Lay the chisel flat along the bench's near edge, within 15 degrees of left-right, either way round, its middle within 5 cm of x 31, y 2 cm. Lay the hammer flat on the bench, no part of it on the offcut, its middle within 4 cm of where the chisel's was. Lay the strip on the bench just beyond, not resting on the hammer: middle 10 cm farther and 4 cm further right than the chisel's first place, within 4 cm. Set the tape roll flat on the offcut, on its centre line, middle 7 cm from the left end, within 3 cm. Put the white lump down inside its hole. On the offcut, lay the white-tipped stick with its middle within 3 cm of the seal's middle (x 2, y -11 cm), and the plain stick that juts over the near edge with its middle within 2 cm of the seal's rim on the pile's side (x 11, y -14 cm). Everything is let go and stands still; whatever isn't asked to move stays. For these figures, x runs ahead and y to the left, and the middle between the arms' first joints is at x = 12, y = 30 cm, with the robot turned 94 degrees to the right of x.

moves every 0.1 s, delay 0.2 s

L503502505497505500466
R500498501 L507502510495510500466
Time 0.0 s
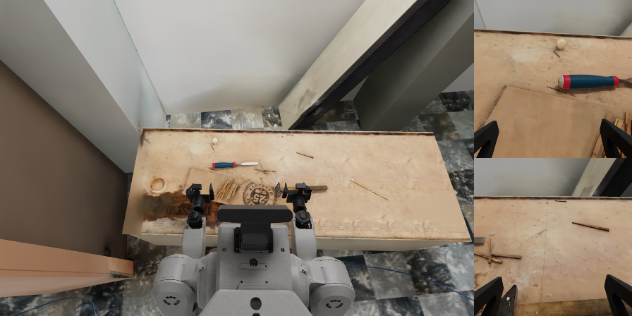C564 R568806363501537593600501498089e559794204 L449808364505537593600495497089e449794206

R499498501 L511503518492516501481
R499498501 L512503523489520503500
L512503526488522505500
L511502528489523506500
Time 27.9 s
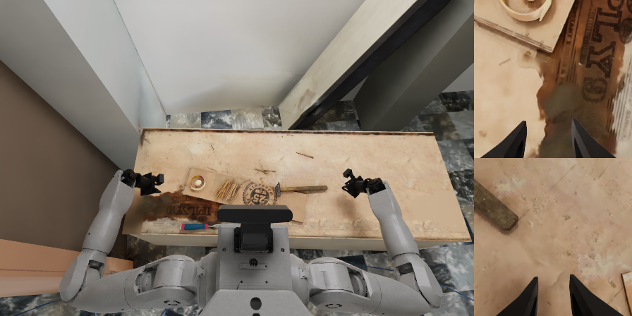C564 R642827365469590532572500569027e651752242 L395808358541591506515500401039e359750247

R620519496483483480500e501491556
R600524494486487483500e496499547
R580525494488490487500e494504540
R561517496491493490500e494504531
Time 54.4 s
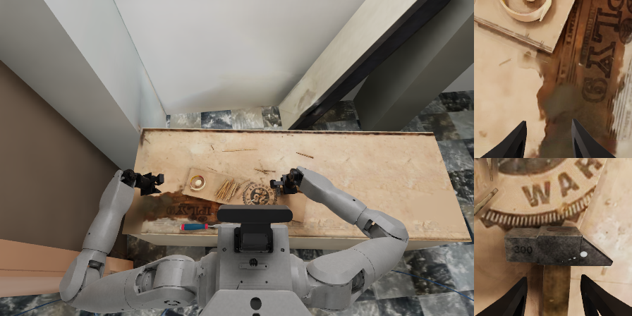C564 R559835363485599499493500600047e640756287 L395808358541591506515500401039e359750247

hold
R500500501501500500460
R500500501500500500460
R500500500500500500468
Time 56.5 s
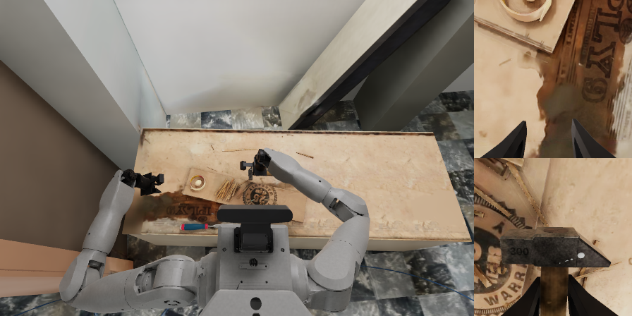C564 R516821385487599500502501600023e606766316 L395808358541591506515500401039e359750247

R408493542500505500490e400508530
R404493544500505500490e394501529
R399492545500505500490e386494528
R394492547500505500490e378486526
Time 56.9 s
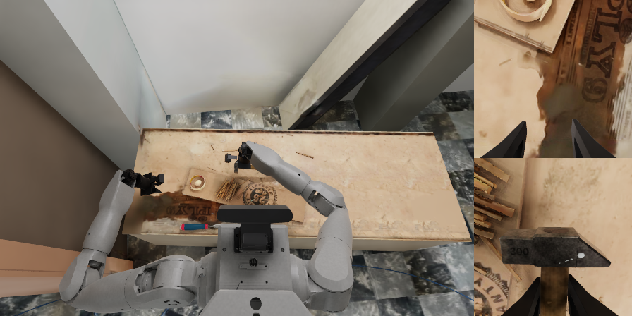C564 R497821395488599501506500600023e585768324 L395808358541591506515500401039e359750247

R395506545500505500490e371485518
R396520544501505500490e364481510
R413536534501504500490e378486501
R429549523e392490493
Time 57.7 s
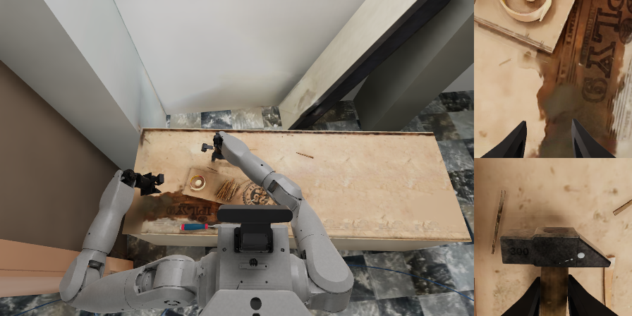C564 R468832413489599503513499599023e545766329 L395808358541591506515500401039e359750247

R492508497
R499502503
R502501504
R502501503
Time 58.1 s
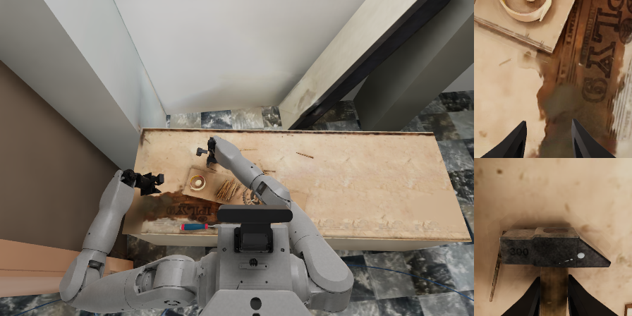C564 R461840411489599501512500599023e534765327 L395808358541591506515500401039e359750247

R501501503
R501501503
R502501503
R501500501
hold
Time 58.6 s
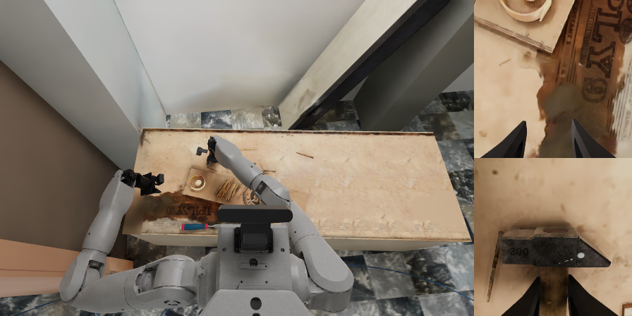C564 R461840411488599501512500599023e533765327 L395808358541591506515500401039e359750247

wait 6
R501500500499500500523
R500500500499500500523
R500500500500500500520
R498499499
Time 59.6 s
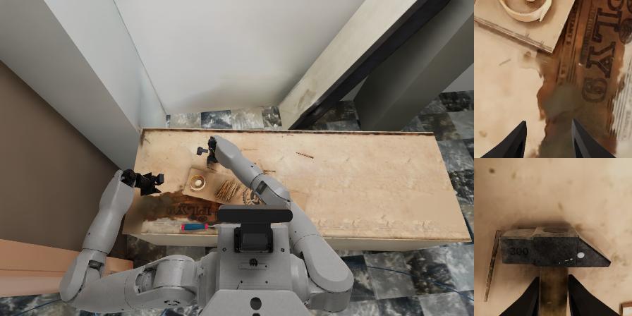C564 R462840412488599502513500599033e534765327 L395808358541591506515500401039e359750247

R498499499
hold
R499487498
R500475496
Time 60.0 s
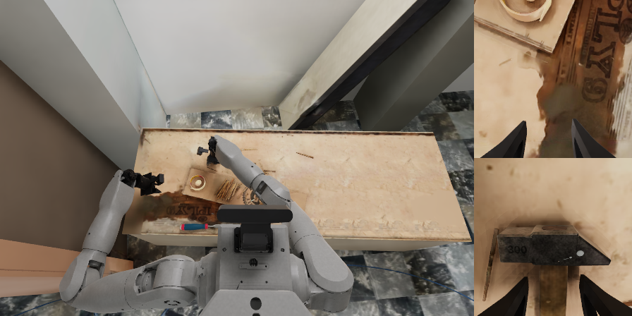C564 R462840412489599502513500599045e535765328 L395808358541591506515500401039e359750247

R510459493
R522450492
R544462490501500502500
R560478490502501503500
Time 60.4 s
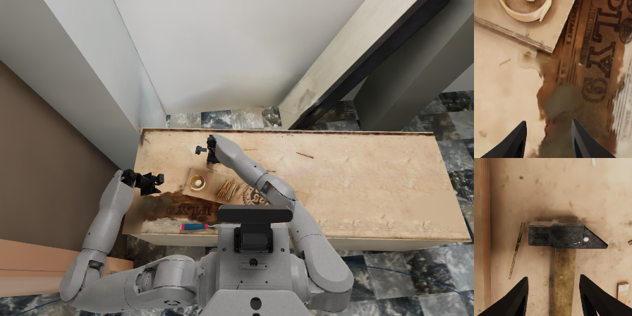C564 R463826407488599500512501599045e545767328 L395808358541591506515500401039e359750247

R572491484501501503500e575520483
R577498476e577521475
R578497473499500503500e578519471
R580494474500500503500e578514469
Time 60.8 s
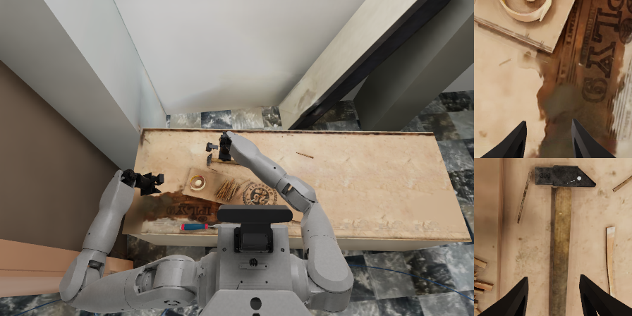C564 R479818405484599503512499599045e565769327 L395808358541591506515500401039e359750247

R582491475500501503500e578509466
R584492474500501503500e578506462
R585492472500500504500e577502459
R585494470500500504500e575499455
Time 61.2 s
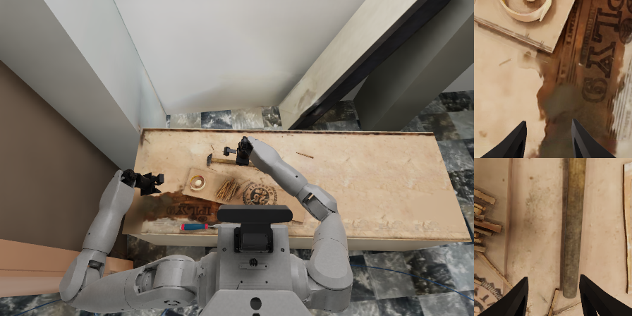C564 R505814397480598504513499599045e589774317 L395808358541591506515500401039e359750247

R582493471500500503500e570496455
R580493472500500503500e565493455
R564495477e551492463
R548498482e538492472
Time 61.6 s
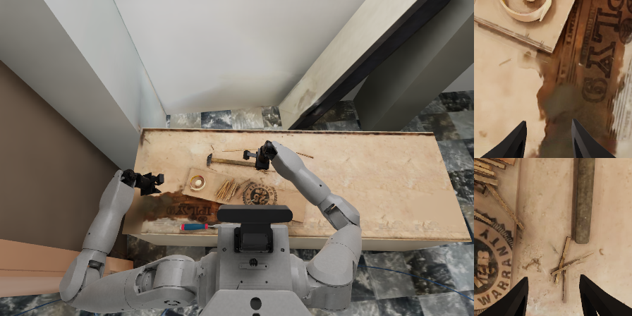C564 R529811389475597504513500599045e609773305 L395808358541591506515500401039e359750247

R523502490
R502503495
R494501497
R496500498
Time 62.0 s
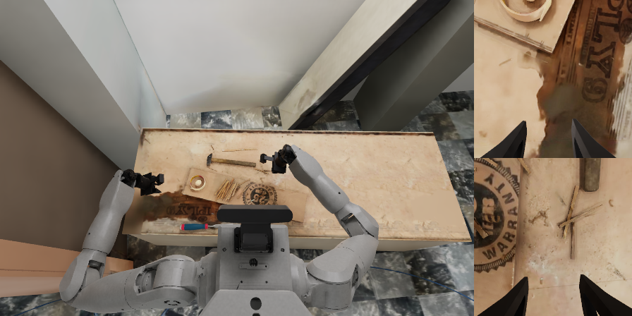C564 R542811384476597503514500599045e620771297 L395808358541591506515500401039e359750247

hold
hold
hold
hold
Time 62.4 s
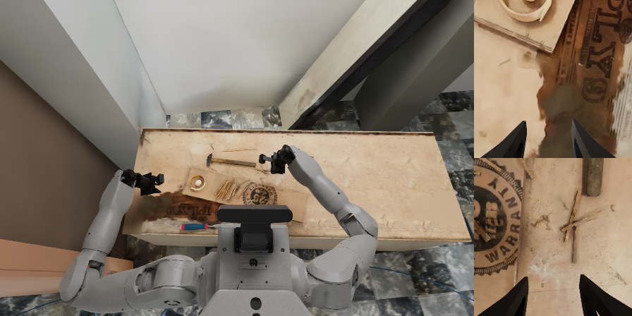C564 R541811384475597504513500599045e620771297 L395808358541591506515500401039e359750247

hold
hold
hold
hold
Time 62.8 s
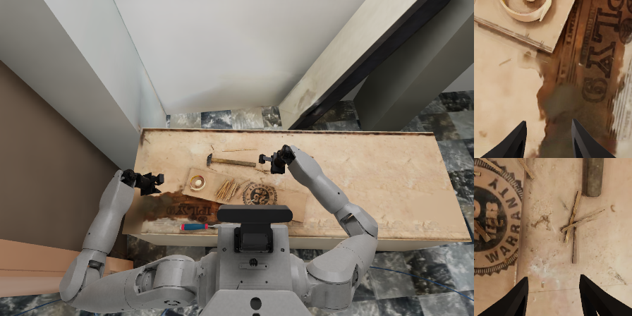C564 R541811384475597504513500599045e620771297 L395808358541591506515500401039e359750247

hold
hold
hold
hold
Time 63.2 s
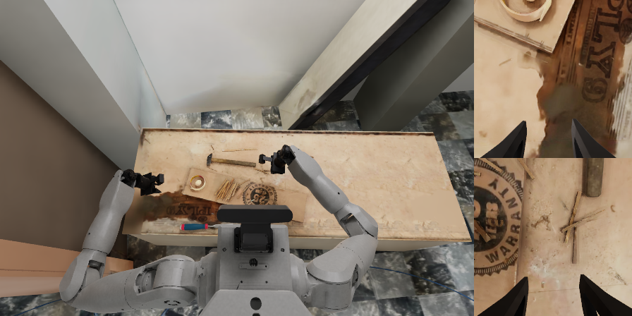C564 R541811384475597504513500599045e620771297 L395808358541591506515500401039e359750247

hold
hold
hold
hold
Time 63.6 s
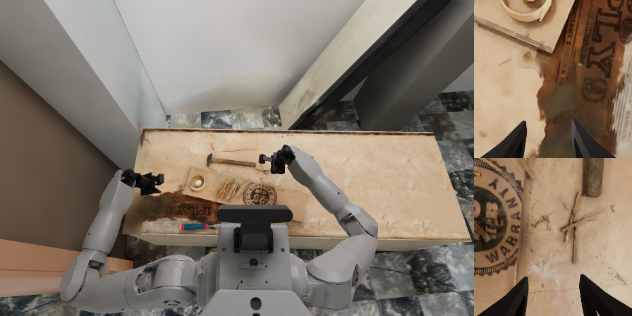C564 R541811384475597504513500599045e620771297 L395808358541591506515500401039e359750247

done
